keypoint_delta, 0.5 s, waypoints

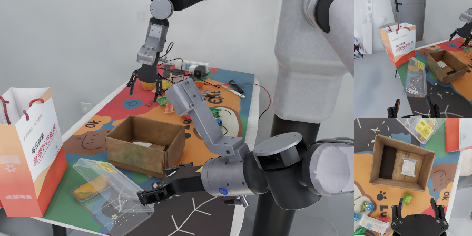R -103 390 822, -24 96 -15, -97 -22 15, 70. L -36 377 409, -65 56 51, 63 4 77, 70. Camera 570, 0 50 87, 100 0 0

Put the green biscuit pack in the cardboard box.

R499575621516503579505506533
